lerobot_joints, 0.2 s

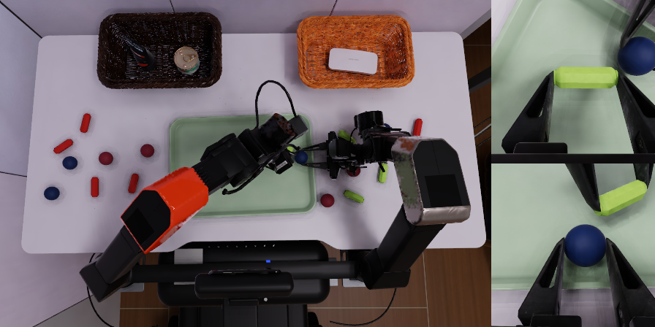R joints 4 121 -50 14 71 -87, 287 -161 29, 2 96 -29, 100 -2 1, 34. L joints -52 134 -108 28 -2 4, 316 -107 47, 30 -49 -82, -86 -52 0, 51. Camera 145 -2 874, 15 -1 -99, -2 -100 0
{"right_j1.pos": 3.7, "right_j2.pos": 121.5, "right_j3.pos": -49.7, "right_j4.pos": 13.7, "right_j5.pos": 70.5, "right_j6.pos": -87.4, "right_grip.pos": 37, "left_j1.pos": -52.4, "left_j2.pos": 134.0, "left_j3.pos": -107.8, "left_j4.pos": 27.7, "left_j5.pos": -2.5, "left_j6.pos": 3.8, "left_grip.pos": 55}

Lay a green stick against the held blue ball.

{"right_j1.pos": 3.7, "right_j2.pos": 121.5, "right_j3.pos": -49.7, "right_j4.pos": 13.8, "right_j5.pos": 70.5, "right_j6.pos": -87.4, "right_grip.pos": 0, "left_j1.pos": -52.4, "left_j2.pos": 134.3, "left_j3.pos": -107.4, "left_j4.pos": 26.5, "left_j5.pos": -2.3, "left_j6.pos": 3.7, "left_grip.pos": 11}
